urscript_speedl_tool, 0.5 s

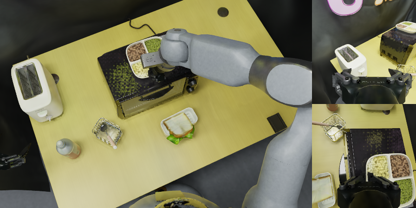R -25 1005 439, -29 95 12, -26 -20 95, 6. L -455 933 190, 22 57 79, 95 3 -29, 102. Camera 1249, 0 95 31, 100 0 0

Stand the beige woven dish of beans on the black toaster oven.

speedl(in_tool([0.000, -0.003, 0.020, -0.01, 0.01, -0.02]), a=5) # right
rq_move(255) # right
speedl(in_tool([0.000, 0.000, 0.000, 0.00, 0.00, 0.00]), a=5) # left
rq_move(0) # left
